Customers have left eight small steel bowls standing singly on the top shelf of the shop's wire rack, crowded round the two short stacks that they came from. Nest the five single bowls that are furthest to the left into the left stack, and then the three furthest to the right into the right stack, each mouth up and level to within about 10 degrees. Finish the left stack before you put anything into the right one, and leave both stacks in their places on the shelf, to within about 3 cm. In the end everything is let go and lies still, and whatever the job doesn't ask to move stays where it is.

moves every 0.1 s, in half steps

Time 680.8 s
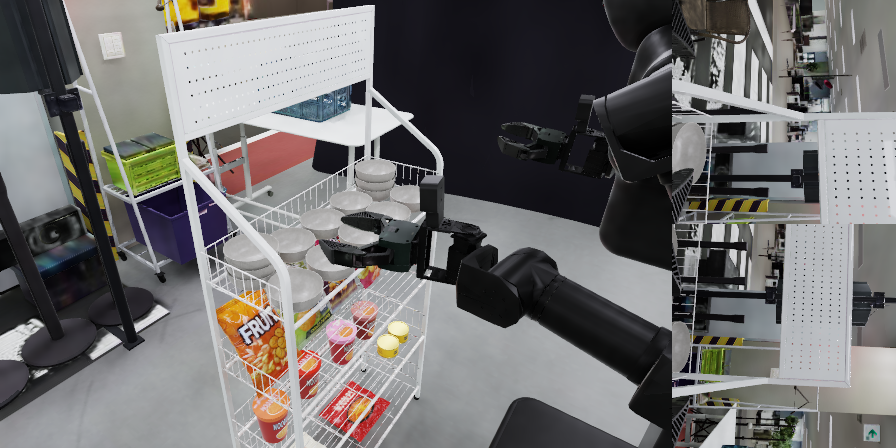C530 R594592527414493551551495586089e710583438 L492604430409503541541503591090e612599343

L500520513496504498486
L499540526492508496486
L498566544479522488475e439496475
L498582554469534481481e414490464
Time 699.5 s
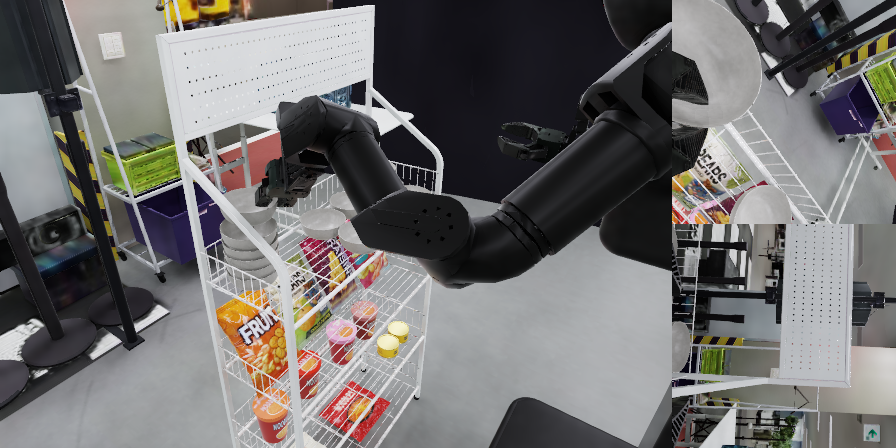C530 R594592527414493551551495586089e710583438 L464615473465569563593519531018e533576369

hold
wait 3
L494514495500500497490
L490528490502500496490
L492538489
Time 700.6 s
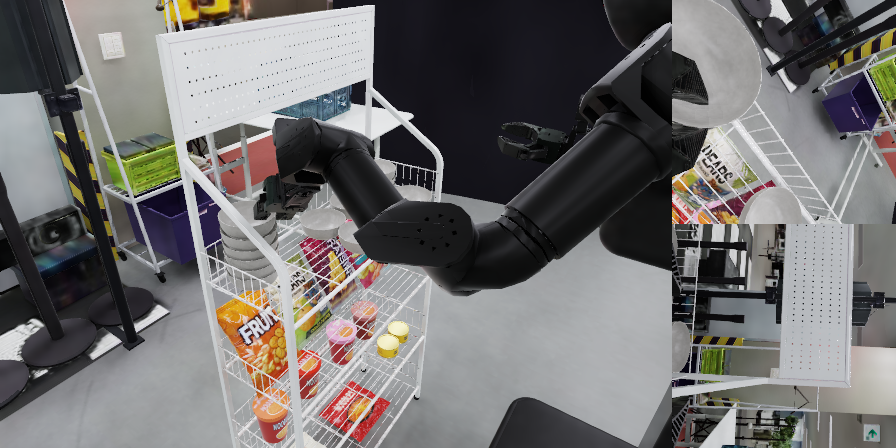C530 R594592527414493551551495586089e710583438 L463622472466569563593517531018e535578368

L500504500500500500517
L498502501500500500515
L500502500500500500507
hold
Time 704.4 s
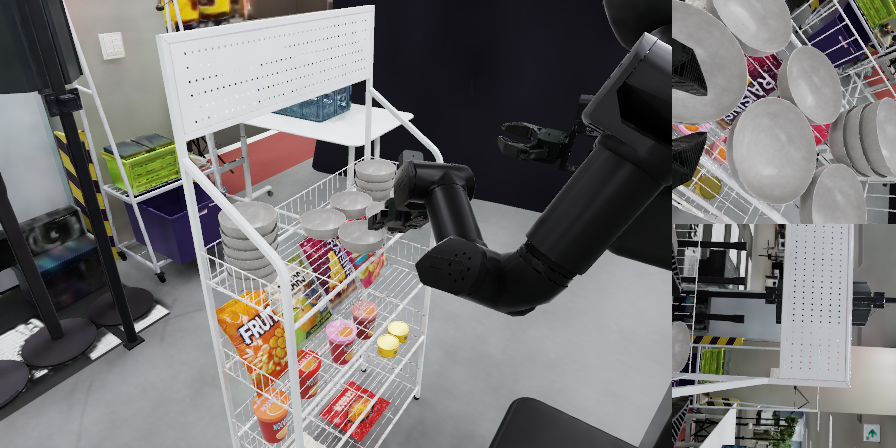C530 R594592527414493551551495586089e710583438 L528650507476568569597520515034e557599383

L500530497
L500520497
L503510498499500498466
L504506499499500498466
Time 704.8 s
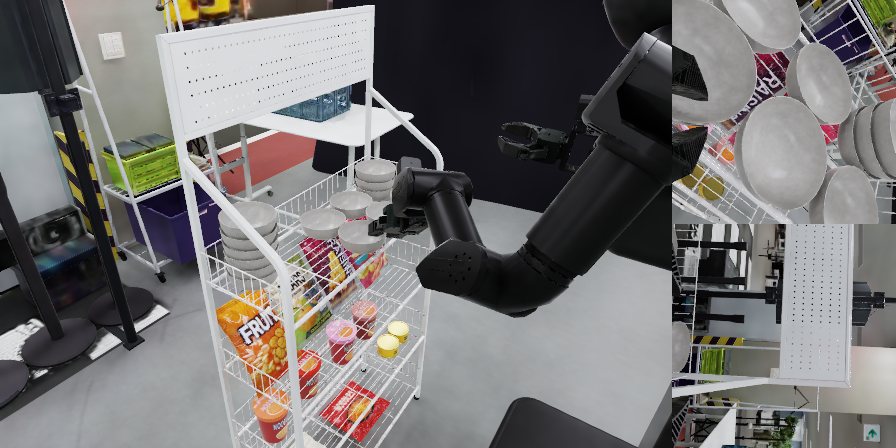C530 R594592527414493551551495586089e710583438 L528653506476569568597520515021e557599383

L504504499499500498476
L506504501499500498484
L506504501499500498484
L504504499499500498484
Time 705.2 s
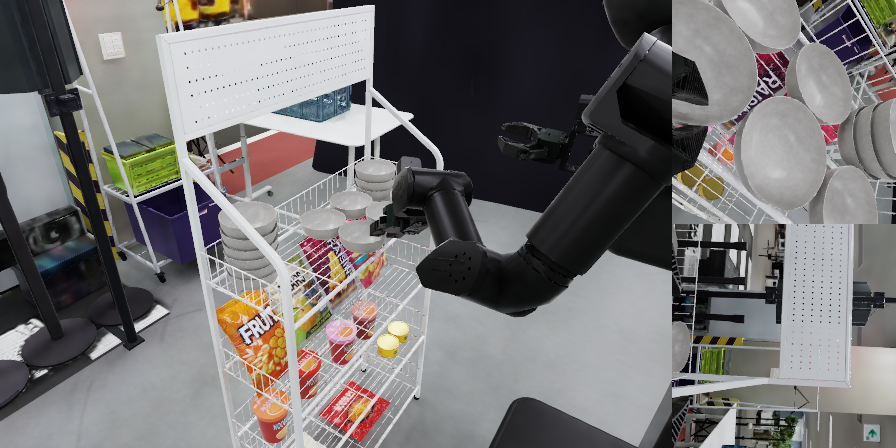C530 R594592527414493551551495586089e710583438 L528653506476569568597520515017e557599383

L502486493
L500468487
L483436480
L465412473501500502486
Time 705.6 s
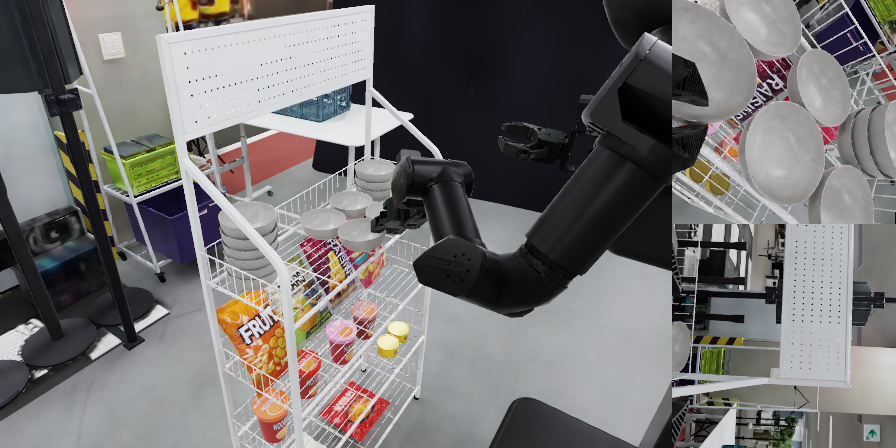C530 R594592527414493551551495586089e710583438 L528649503477571567597518514015e556599382

L442394468504500502486
L430390462504500502486
L415394459
L414398461
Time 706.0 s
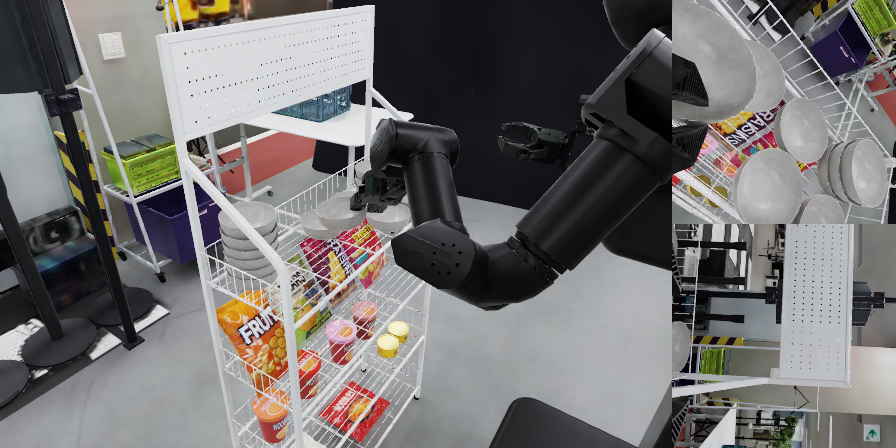C530 R594592527414493551551495586089e710583438 L513627494477571567597518514015e545590377

L409406460
L403408460e442432466
L399418458e447428462
L395426456
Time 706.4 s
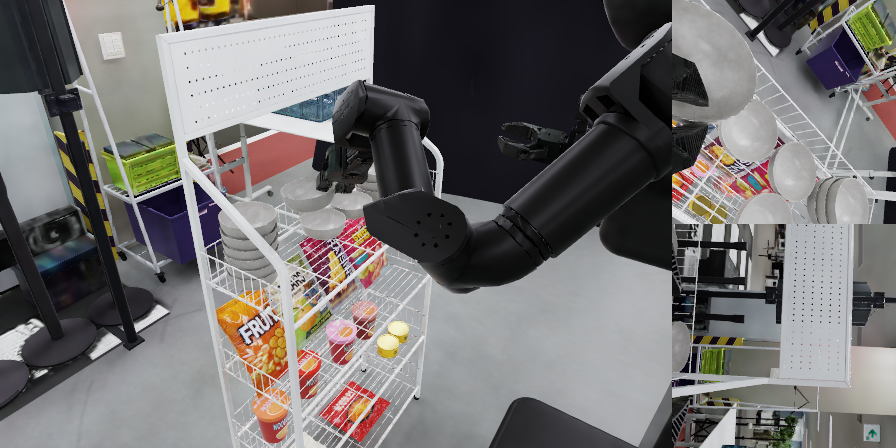C530 R594592527414493551551495586089e710583438 L494610485477570567597519514015e535577370

L402446458
L402460458
L401486454
L397504452
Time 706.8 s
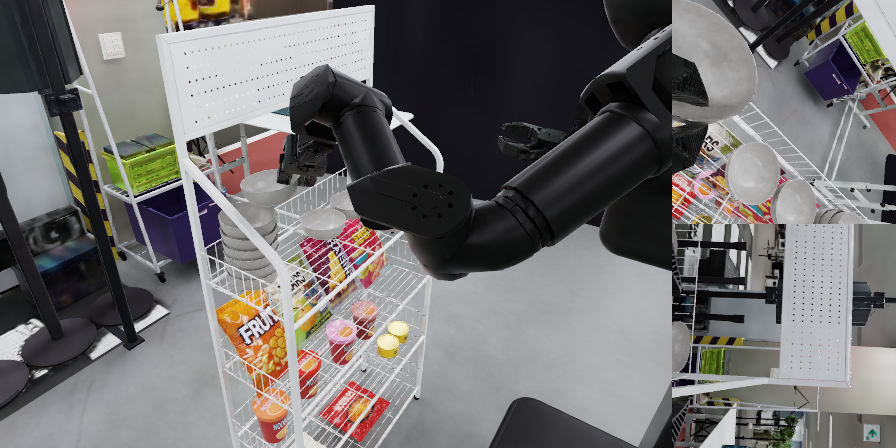C530 R594592527414493551551495586089e710583438 L474604476476569568597519514015e530568364

L421520461
L445522473
L478512491
L492502496
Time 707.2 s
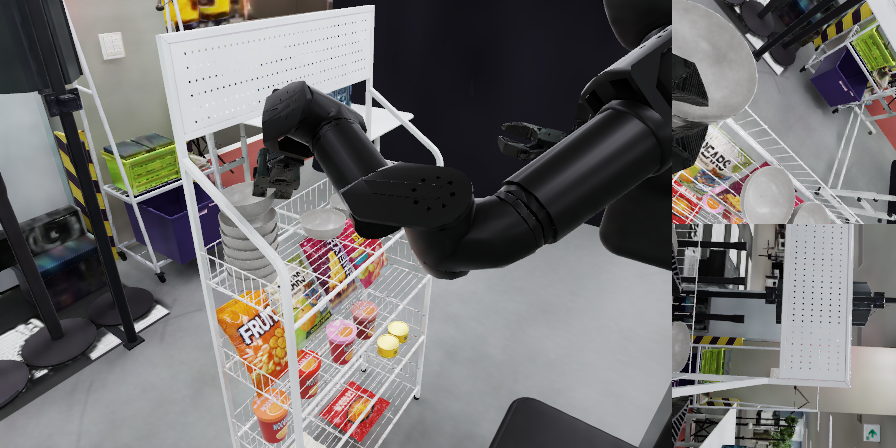C530 R594592527414493551551495586089e710583438 L465608471476570567597519515015e529566363

L500496503
L500496503
L500496503
L500496503
L501496502
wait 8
L498514497501500514490
L495526494503500528490
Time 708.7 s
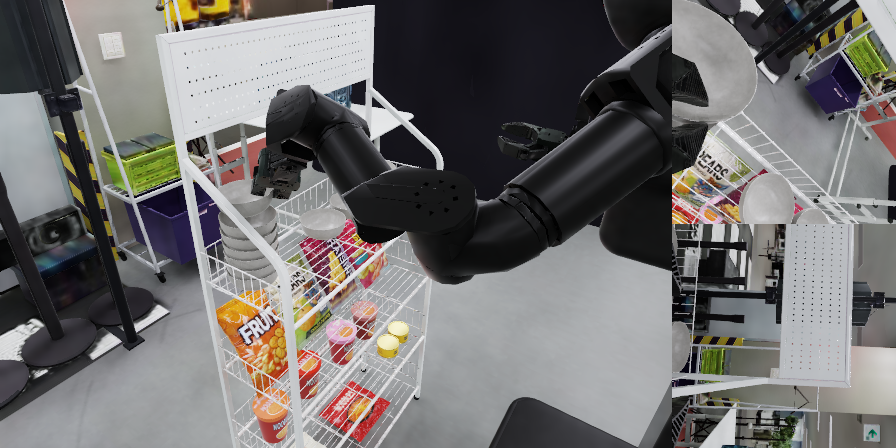C530 R594592527414493551551495586089e710583438 L464609471470567568595527515015e530567361

L504538495502502516490
L506536498
L499522498
L499518498
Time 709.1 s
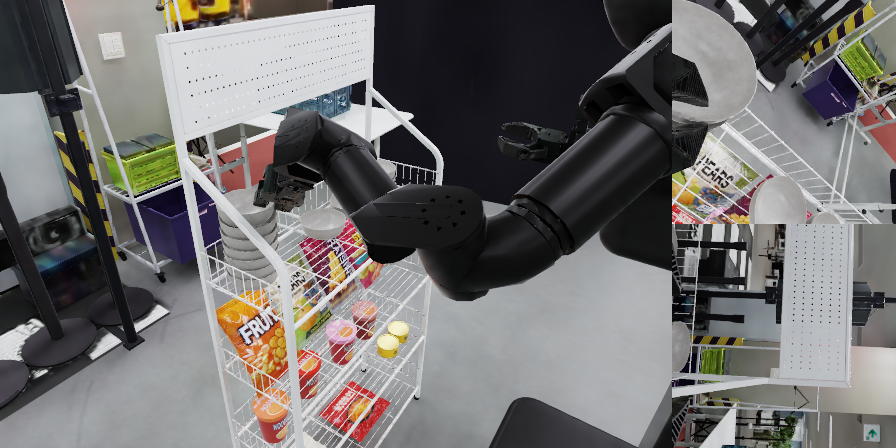C530 R594592527414493551551495586089e710583438 L464614470468565569594531514015e533570358

L500508500498500501520
L501506502497500500520
L501504502499500498517
L502502503500500500508
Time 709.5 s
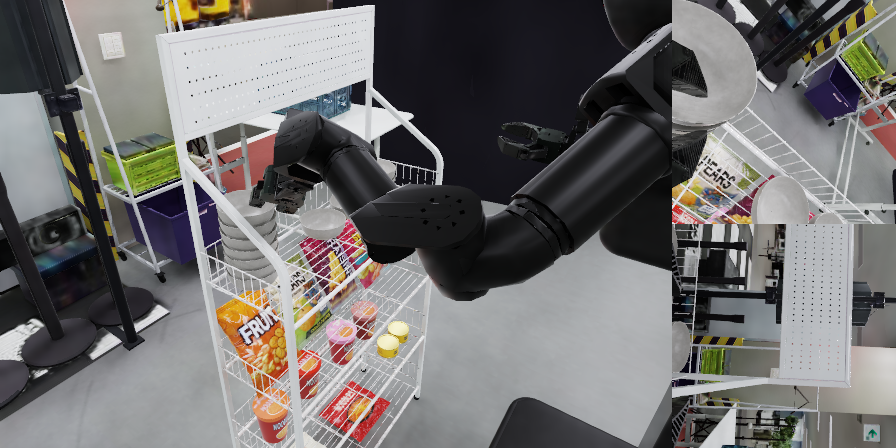C530 R594592527414493551551495586089e710583438 L464615470468566568594531514031e533570358

L501502502
hold
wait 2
L508484504
L516464508
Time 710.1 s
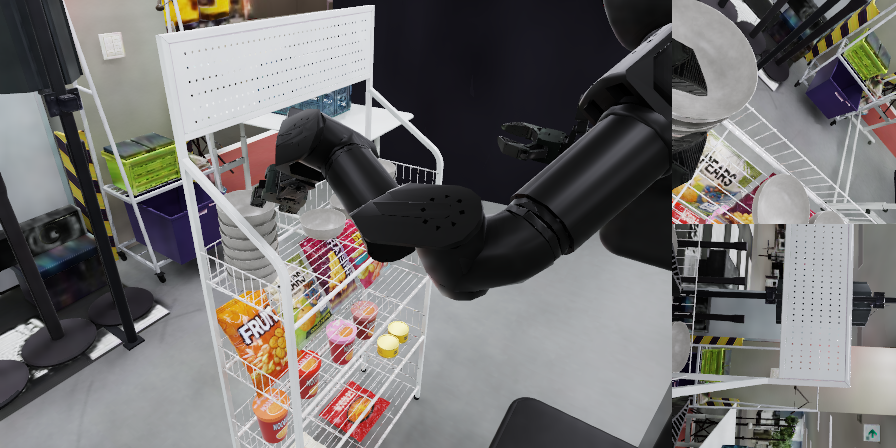C530 R594592527414493551551495586089e710583438 L466613470468566568594530514034e532570359

L526452525502502499500
L532456536
L546490556500508497500
L554520570501512494500
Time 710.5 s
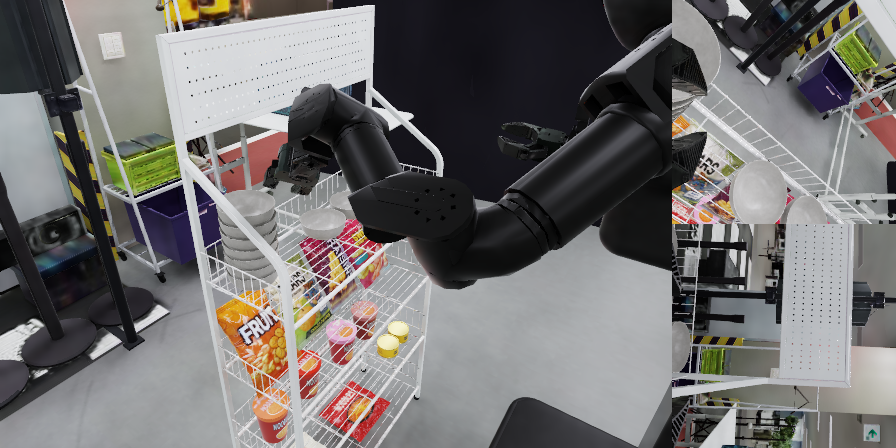C530 R594592527414493551551495586089e710583438 L471607477470566569595530512034e531569362

L561558576498512491500
L564572580498510491500
L567580585498510494500
L569580586498510494500
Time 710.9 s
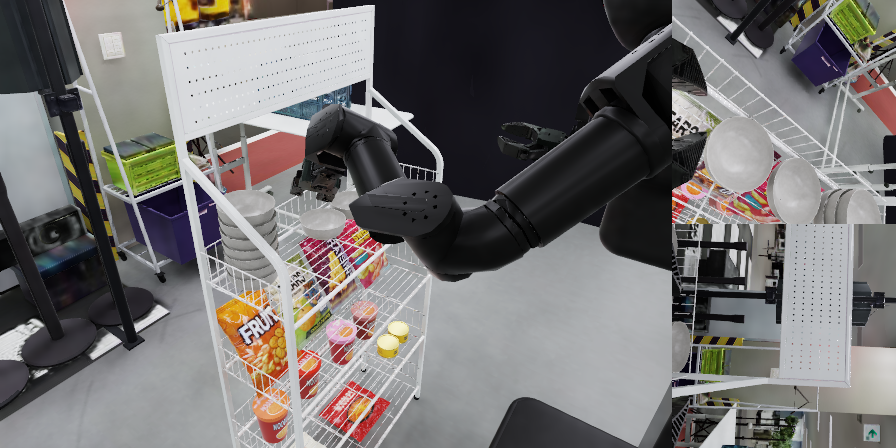C530 R594592527414493551551495586089e710583438 L486622496480568571597524504034e533576376

L571586587497508492500
L567584585498506494500
L566582583499506496500
L563582578499506496500
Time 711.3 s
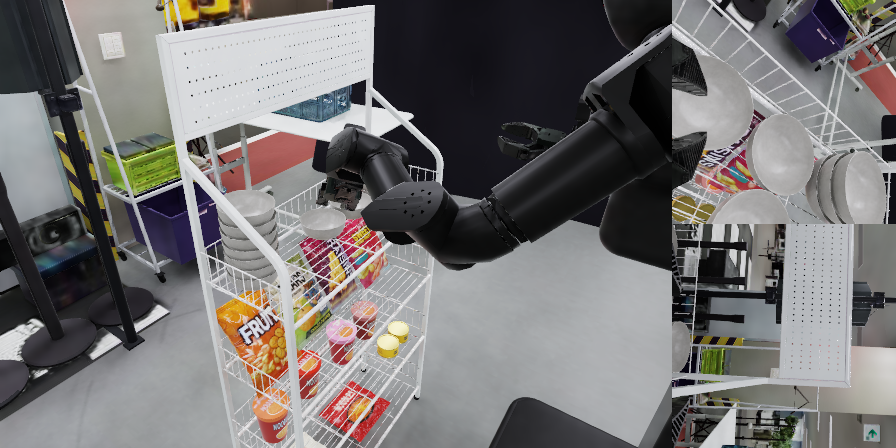C530 R594592527414493551551495586089e710583438 L500638514486568572598521499034e538582391

L547566557
L532548536
L512524516
L506512505
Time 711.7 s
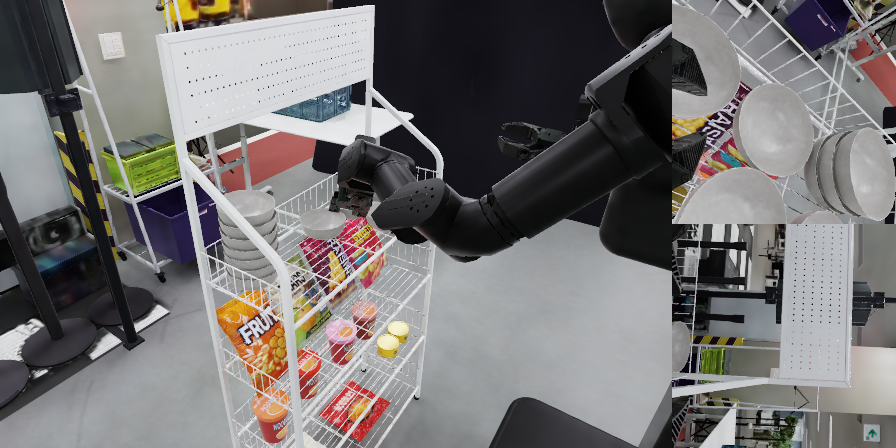C530 R594592527414493551551495586089e710583438 L506646521488569572598520497034e542585398

L499504498
hold
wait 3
L497516502
L494532505
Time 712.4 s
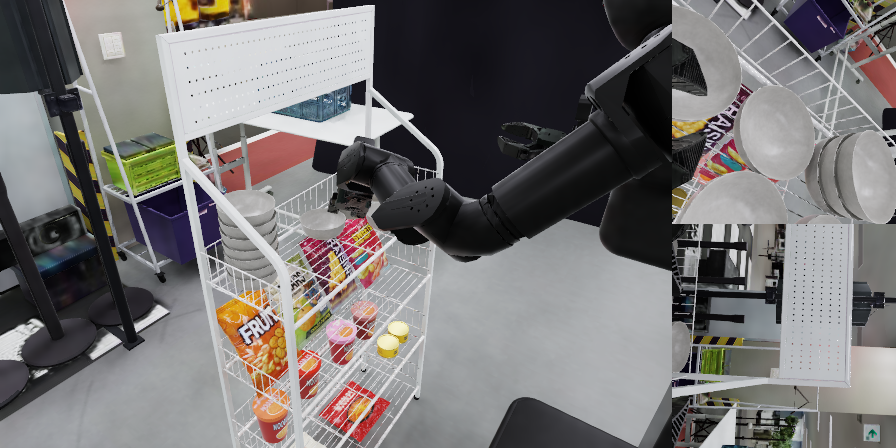C530 R594592527414493551551495586089e710583438 L505646522488568572598520498034e542585399

L493542500
L494542499
L496530498
L500518497
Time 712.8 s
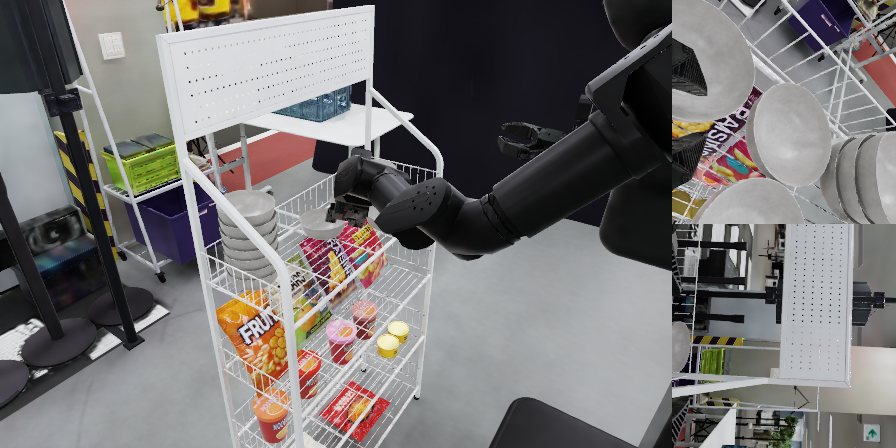C530 R594592527414493551551495586089e710583438 L504654522487569572598520498034e544585401

L502508499499500498466
L503504500499502498466
L504502502499502498476
L502502499499500498485
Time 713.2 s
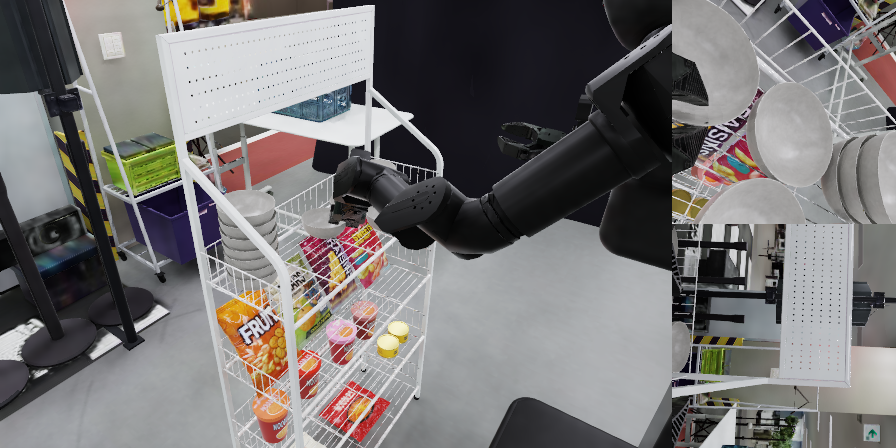C530 R594592527414493551551495586089e710583438 L504654522488569572598520497016e544585401

L502502499499500498485
L502502499499500498485
L502484493
L500464487
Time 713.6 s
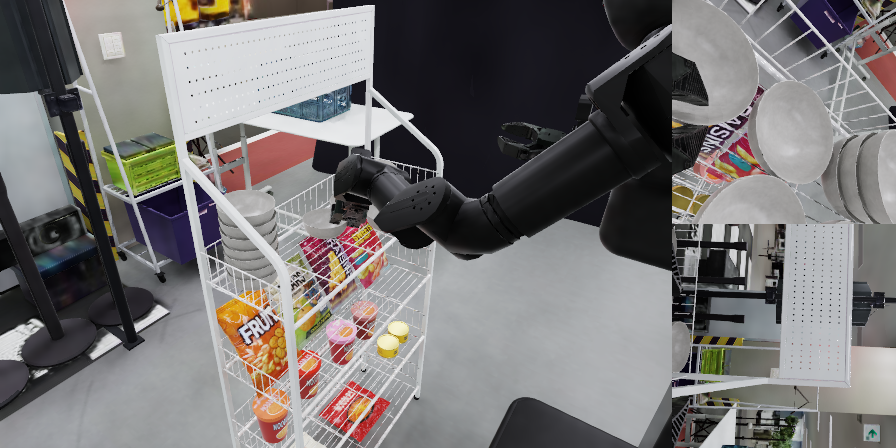C530 R594592527414493551551495586089e710583438 L504653521489570571598519497015e543585400

L487426472
L481400461501500502486
L467380455502500503486
L466378453504502502486
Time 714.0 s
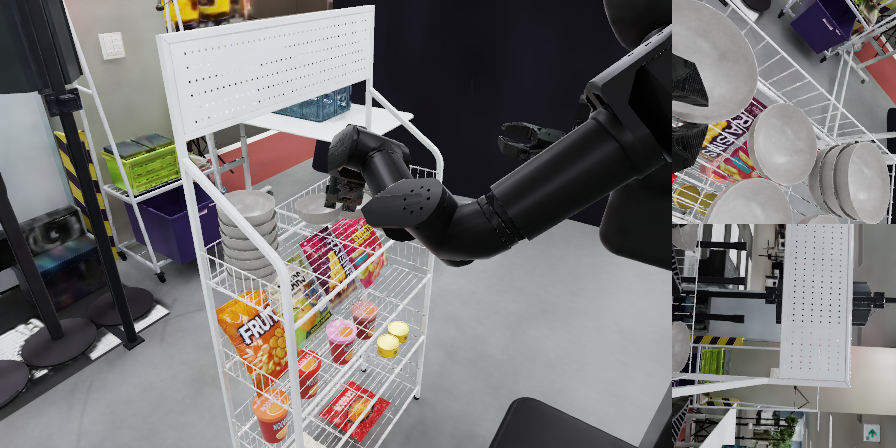C530 R594592527414493551551495586089e710583438 L500634511489570570598518497015e537580390

L454380447
L452384446
L447388442
L443392440
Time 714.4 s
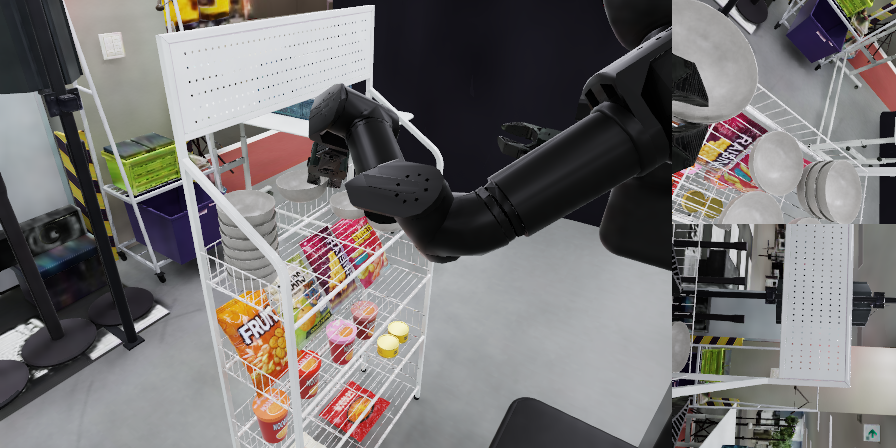C530 R594592527414493551551495586089e710583438 L492615501489570571598518497015e531573381

L439406438
L441418437
L438438429
L433450425
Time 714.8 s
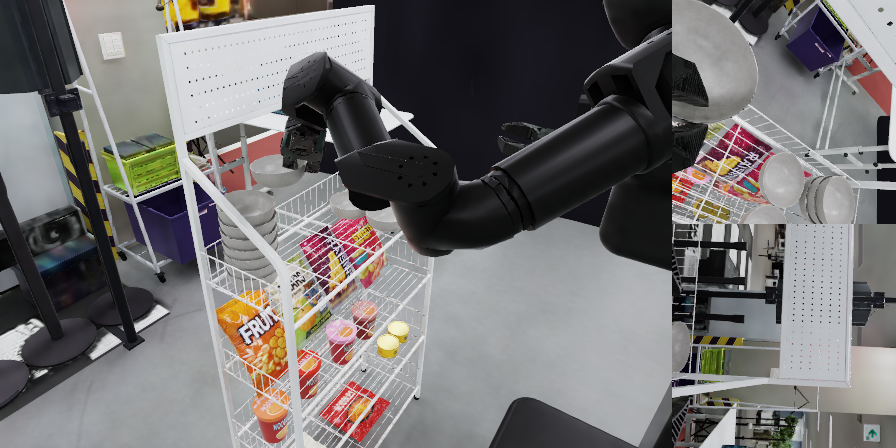C530 R594592527414493551551495586089e710583438 L479599485489569571598519497015e527563370

L428480419
L425502416
L443520433
L461524454
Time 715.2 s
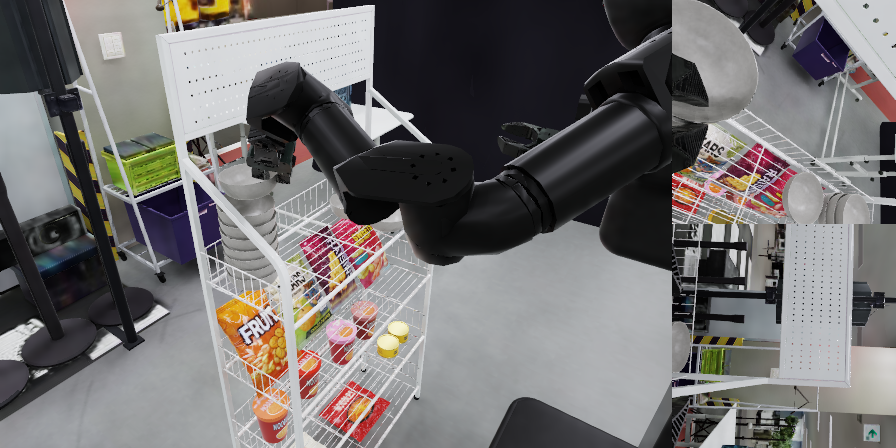C530 R594592527414493551551495586089e710583438 L467599471488569571598520497014e527560361

L485514479
L493506490
hold
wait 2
L498512497502500509490
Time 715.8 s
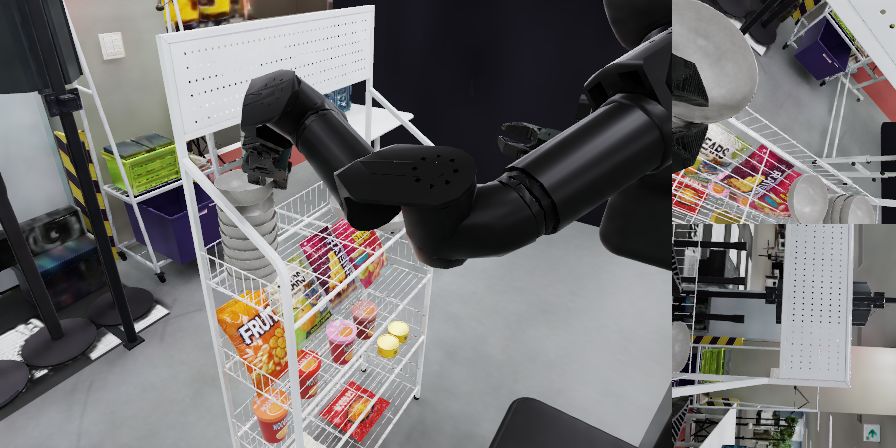C530 R594592527414493551551495586089e711583439 L465601469487569571598521498014e528560360

L494524492505500516490
R488516504500500497489e523506548 L500534493503500510490
R477530509499498496489e524516569 L500532497
R454558512498492487479 L500518500
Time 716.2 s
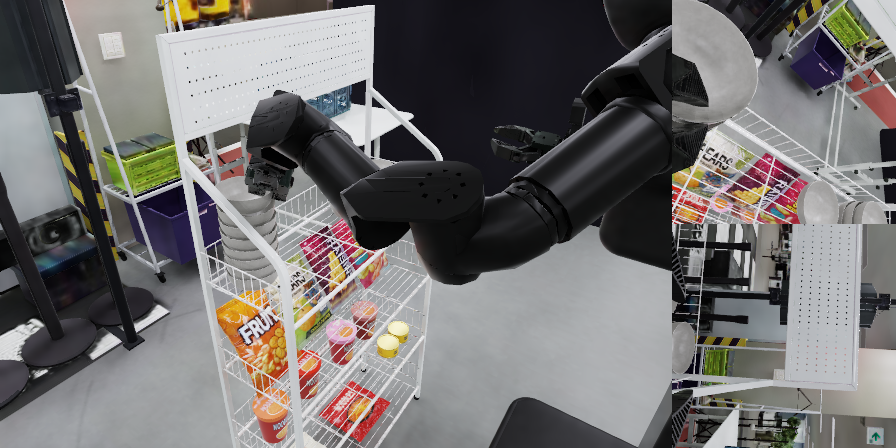C530 R590597528413496550550494586079e713586449 L465607468483567572596527498014e530563357

R438578521496490478484 L500514500
R429586525495484466479e487542614 L501506502500500500521
R427588526496480458486e487538637 L498504501500500500521
R432578525498478454480 L503484488500500500531
